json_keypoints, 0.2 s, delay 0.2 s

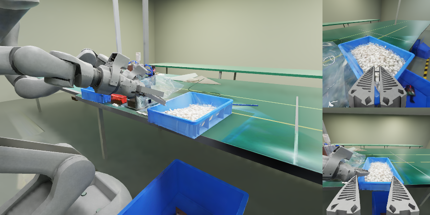R 343 -263 187, 94 -1 -34, -1 -100 0, 119. L 488 -208 102, 60 -58 -55, -70 -71 0, 15. Camera -143 -750 342, 72 63 -31, 66 -75 0
{"right": {"points": [230.4, -262.6, 227.7, 343.8, -193.8, 187.2, 342.8, -332.8, 186.7]}, "left": {"points": [416.7, -138.1, 168.5, 476.0, -220.4, 102.1, 500.5, -195.4, 102.2]}}

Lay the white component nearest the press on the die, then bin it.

{"left": {"points": [425.8, -154.3, 153.1, 485.2, -235.9, 86.5, 506.8, -214.7, 86.6]}}
